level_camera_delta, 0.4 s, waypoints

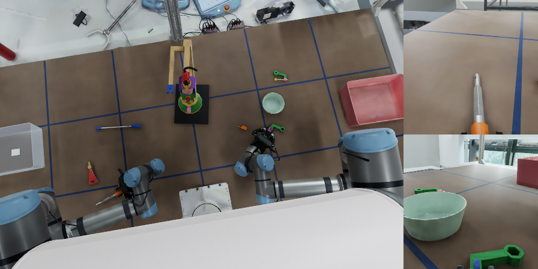R 364 1327 268, 59 37 72, 78 0 -63, 29. L -440 1326 -63, -74 54 -40, -46 3 89, 34. Camera 1347, -1 98 18, 100 1 0

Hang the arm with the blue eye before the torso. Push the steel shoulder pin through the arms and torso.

R501501501500500499471 L499501498501500500466
